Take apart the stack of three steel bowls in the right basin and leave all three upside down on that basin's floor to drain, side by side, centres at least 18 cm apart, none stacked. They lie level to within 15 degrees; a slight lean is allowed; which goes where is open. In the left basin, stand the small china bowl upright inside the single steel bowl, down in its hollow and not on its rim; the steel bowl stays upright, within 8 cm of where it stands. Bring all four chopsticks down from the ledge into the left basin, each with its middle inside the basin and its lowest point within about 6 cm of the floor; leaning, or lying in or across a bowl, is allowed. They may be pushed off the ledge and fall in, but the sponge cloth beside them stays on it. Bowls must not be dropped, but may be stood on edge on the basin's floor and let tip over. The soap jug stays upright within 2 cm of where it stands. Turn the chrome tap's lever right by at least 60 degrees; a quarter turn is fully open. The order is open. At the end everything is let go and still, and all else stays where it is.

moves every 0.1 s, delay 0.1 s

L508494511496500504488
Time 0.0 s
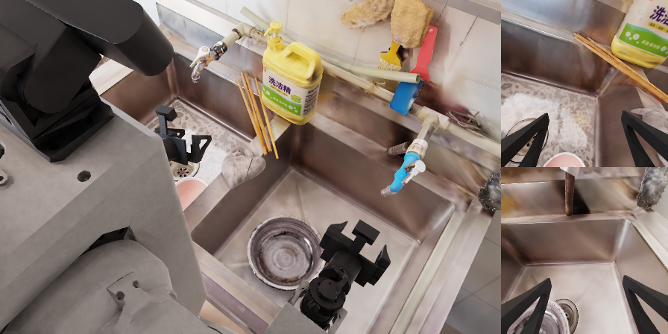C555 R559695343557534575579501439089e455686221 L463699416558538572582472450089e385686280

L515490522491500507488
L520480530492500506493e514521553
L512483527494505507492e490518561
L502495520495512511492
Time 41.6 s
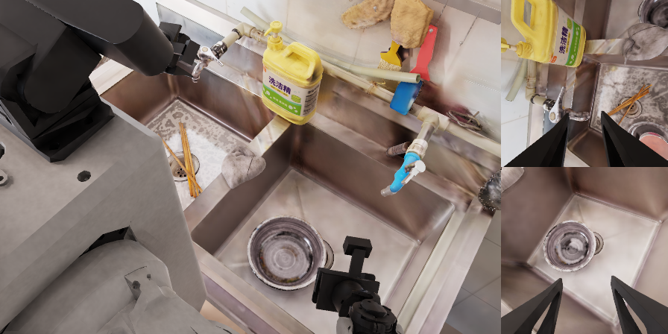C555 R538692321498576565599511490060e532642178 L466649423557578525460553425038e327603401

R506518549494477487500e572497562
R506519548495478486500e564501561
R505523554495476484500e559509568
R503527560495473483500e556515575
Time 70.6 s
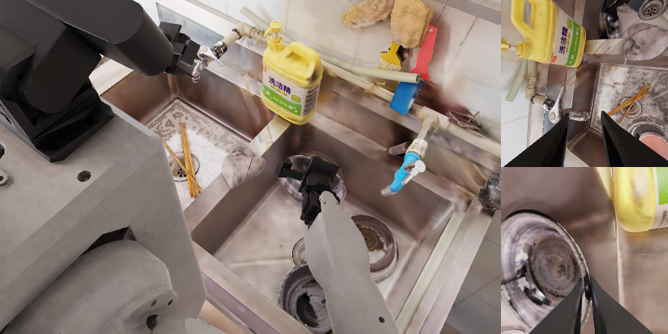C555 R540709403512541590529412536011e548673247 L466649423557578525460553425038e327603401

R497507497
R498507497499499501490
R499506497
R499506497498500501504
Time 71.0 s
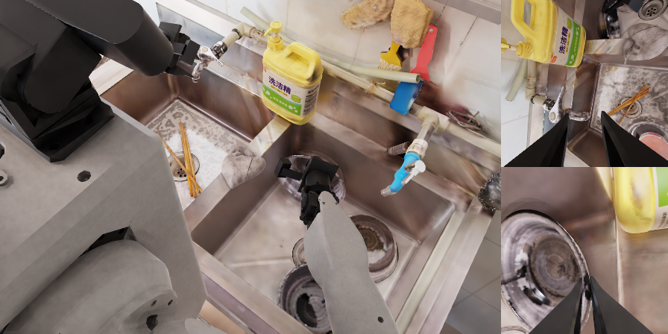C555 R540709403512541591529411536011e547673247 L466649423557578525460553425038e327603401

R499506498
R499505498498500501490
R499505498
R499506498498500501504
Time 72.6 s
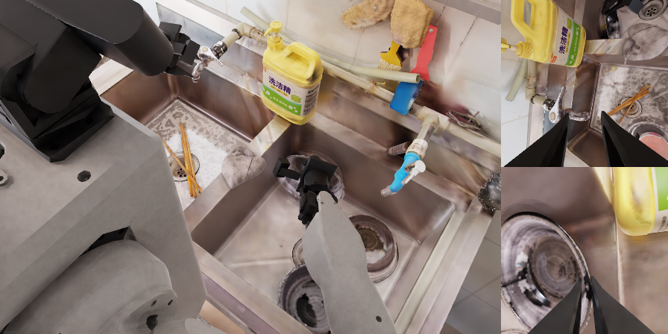C555 R539709404511540591529411536012e547673247 L466649423557578525460553425038e327603401

R493504484494500503500
R486504471490500505500
R490503476493500503500
R493506476494500502509
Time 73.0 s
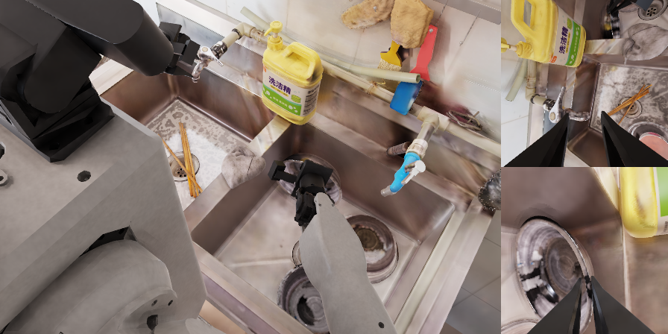C555 R534709398509548588533416543012e548672244 L466649423557578525460553425038e327603401

R490509471491501504509
R492507476493501503505
R492504478495500502507
R490506474492501503506
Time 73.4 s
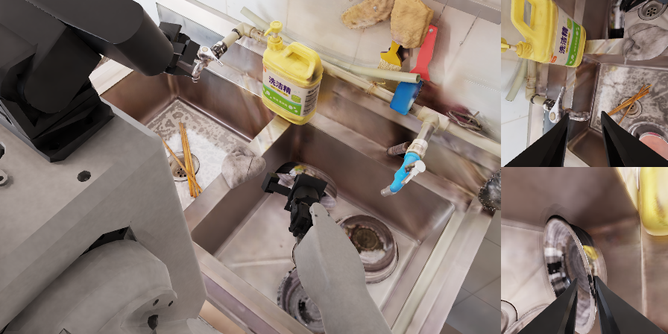C555 R530713390506556583536422550021e549670239 L466649423557578525460553425038e327603401

R494504479495501502500
R494506479495501502508
R493504477494501503507
R497493488499500501505
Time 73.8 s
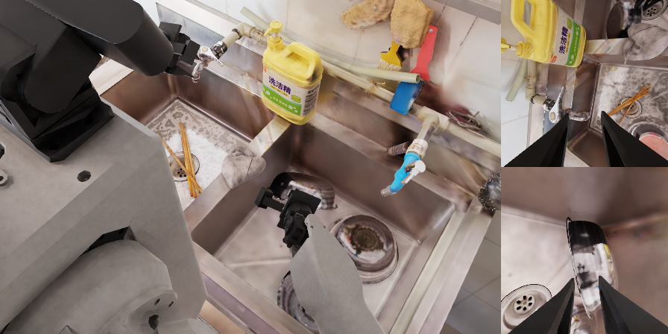C555 R524721377502569572542434562032e549669233 L466649423557578525460553425038e327603401

R502473493504500499500
R505462489505501498500
R509465485502494496508
R511476484498486495508
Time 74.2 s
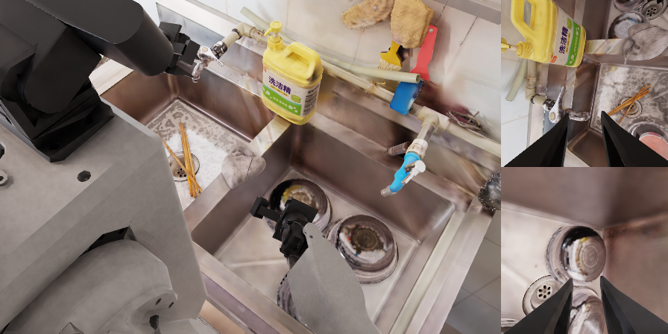C555 R521717368499572569542438566036e552664227 L466649423557578525460553425038e327603401

R516480487496484495509
R518476491497484494506
R515477493498484495507
R512482492497483495505
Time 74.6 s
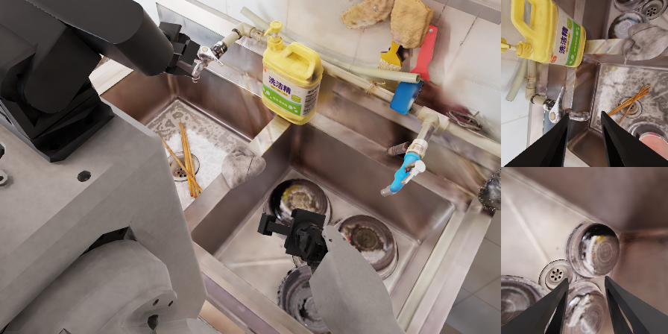C555 R523716359488580559527446580045e559655224 L466649423557578525460553425038e327603401

R512488492497484495505
R510491492497484496500e509488500
R511492495497483496500
R510495495497483496500
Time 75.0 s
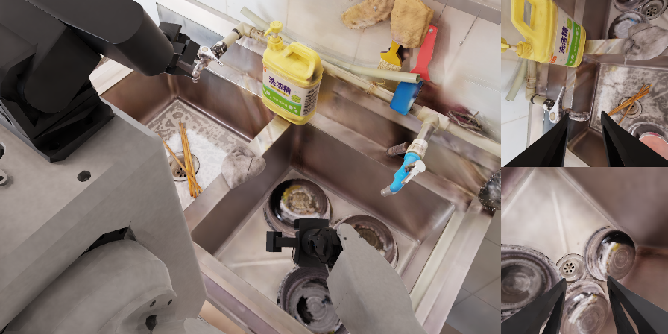C555 R524717348476588541501458591051e565648223 L466649423557578525460553425038e327603401

R510496496497484496500
R510497496497484496500
R509498498498485497500
R508497501499487498500
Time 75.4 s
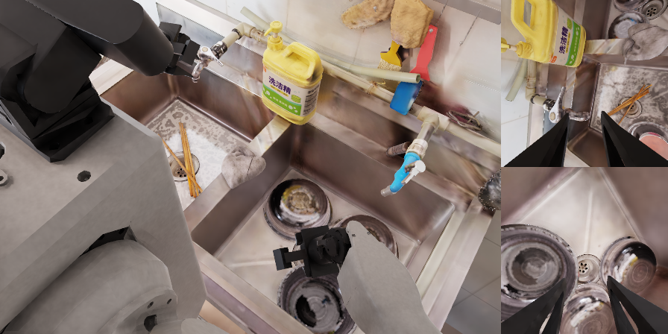C555 R526721340471593523478470593051e567646225 L466649423557578525460553425038e327603401

R506496504500490498500
R504493509503494498500
R503492510503495499500
R502492508502494499500
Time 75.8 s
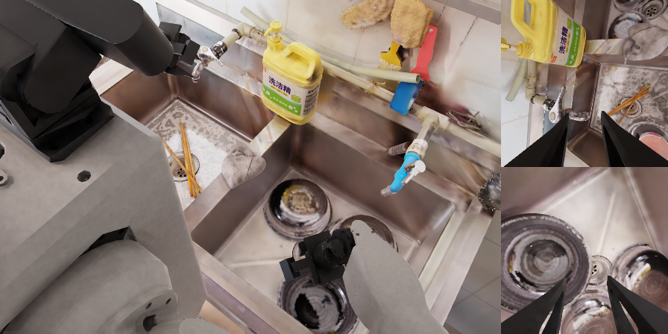C555 R529724336471595513466477591051e568645226 L466649423557578525460553425038e327603401

R503493509502494499500
R501493510503494500500
R501494509503494500500
R502494508503494499500
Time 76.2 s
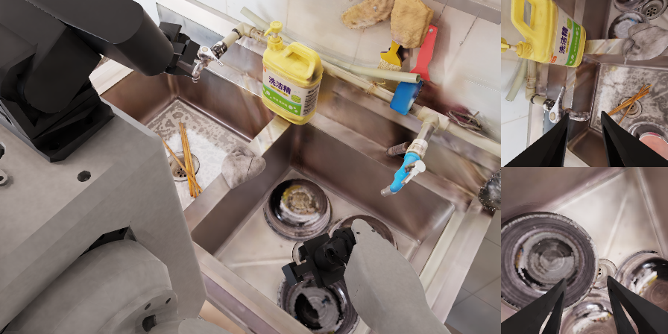C555 R529726333471595507459481589051e568645227 L466649423557578525460553425038e327603401

R502492511504496499500
R500490514505499500500
R500489515505499500500
R500489515505499500500
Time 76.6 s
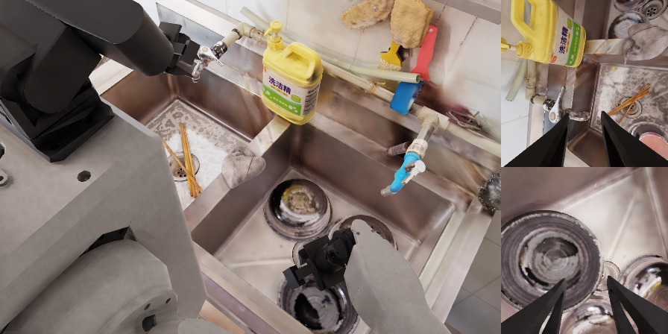C555 R530727332472596504455483588051e568645227 L466649423557578525460553425038e327603401

R500489515505500500500
R499490515505500501500
R500493510504499500500
R500495506
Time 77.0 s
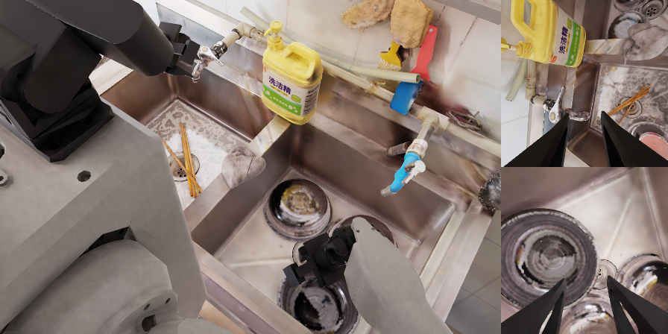C555 R530726334472596506455481587051e568645228 L466649423557578525460553425038e327603401

R500496503
R500498502
hold
hold
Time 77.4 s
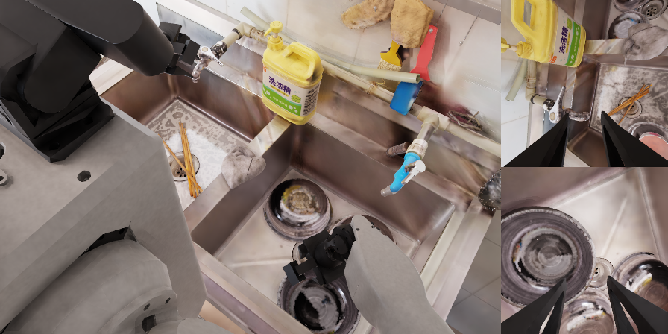C555 R530725335472596507455480587051e568645228 L466649423557578525460553425038e327603401

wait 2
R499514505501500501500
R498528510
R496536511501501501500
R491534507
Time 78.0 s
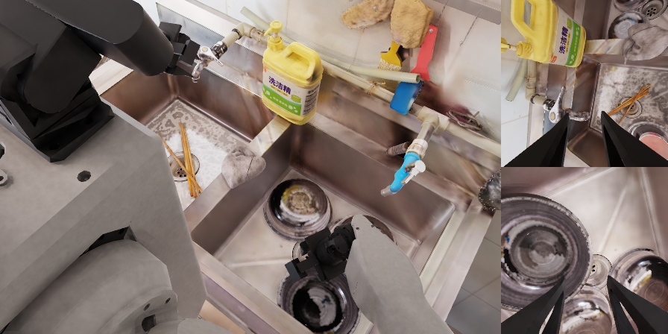C555 R531730339472595511455477586051e567648231 L466649423557578525460553425038e327603401

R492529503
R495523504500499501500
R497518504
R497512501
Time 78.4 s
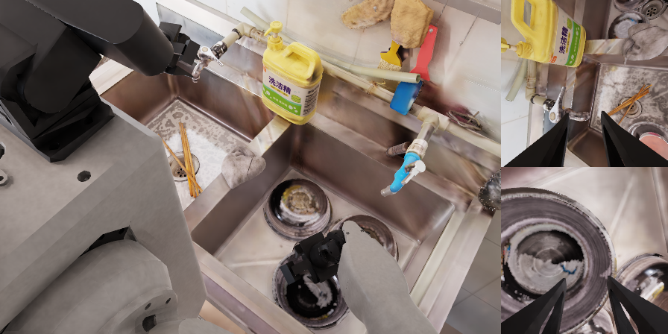C555 R529740342470595511455476586051e564653234 L466649423557578525460553425038e327603401

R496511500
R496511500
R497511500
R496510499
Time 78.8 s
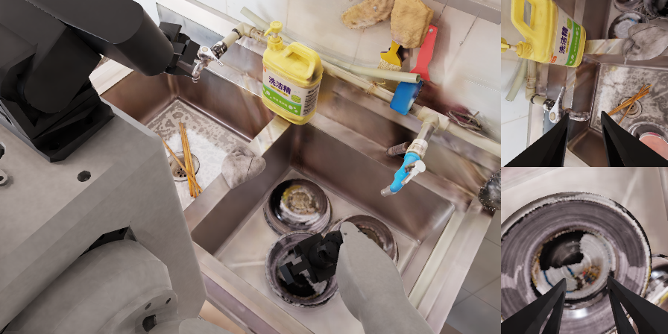C555 R529743343470595511455476586051e563655236 L466649423557578525460553425038e327603401

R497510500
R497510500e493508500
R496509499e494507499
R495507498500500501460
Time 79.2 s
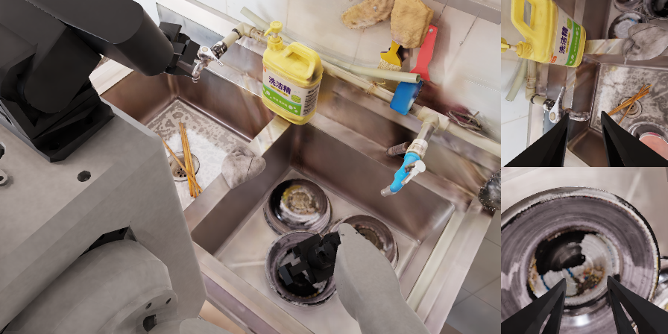C555 R529746343470595511455476586051e562657237 L466649423557578525460553425038e327603401

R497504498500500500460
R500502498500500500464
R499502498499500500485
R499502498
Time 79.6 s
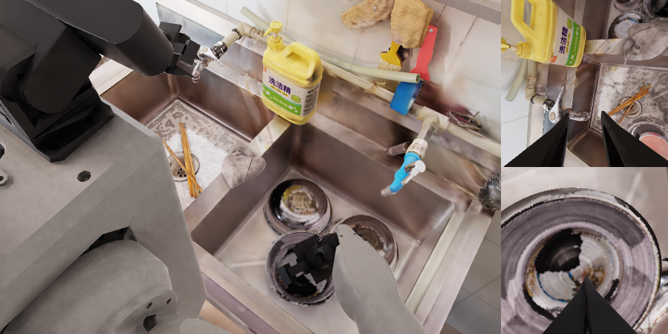C555 R528747344470595512455475586000e561658237 L466649423557578525460553425038e327603401

R499502498
R499501498
R499501499
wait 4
R496488507500498500514
R492475515500496500514
R487470525502495500527
R486470533503495500517
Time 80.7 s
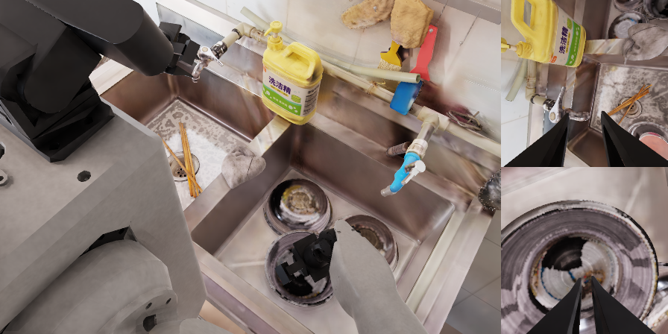C555 R526744344470595508452478585017e561658239 L466649423557578525460553425038e327603401

R485483535502495501524
R485495534501495501516
R490500525501497500508
R492506516501498500506
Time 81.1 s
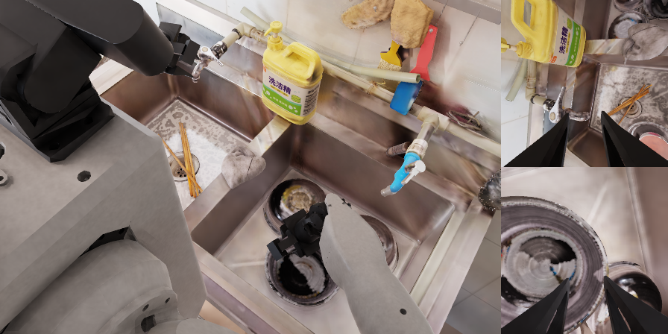C555 R520738357469595508447476581043e560661249 L466649423557578525460553425038e327603401

R494511511501498500506
R498514508
R498508506
R497505506
